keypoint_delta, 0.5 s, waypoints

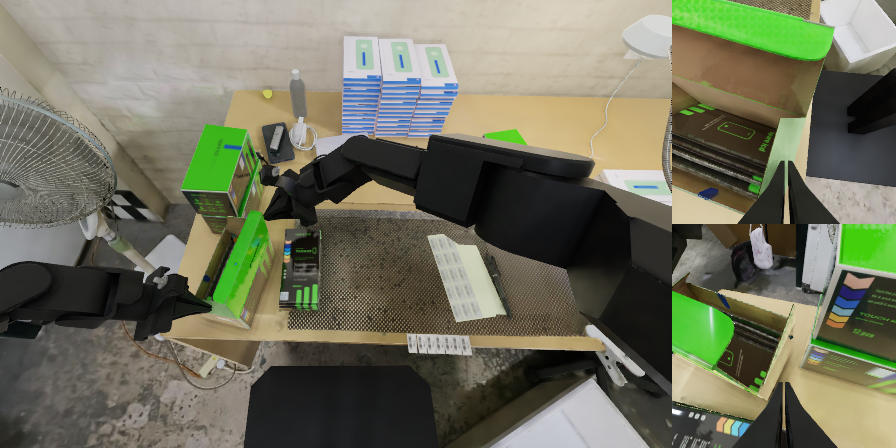R -132 518 314, -81 56 -17, -21 -1 98, 2. L -228 529 130, 67 74 8, 12 1 -99, 2. Base. Camera 647, 1 87 50, 100 -1 0

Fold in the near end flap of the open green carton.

R553479464498506524503506533 L499512505500500505501500496 B500500499
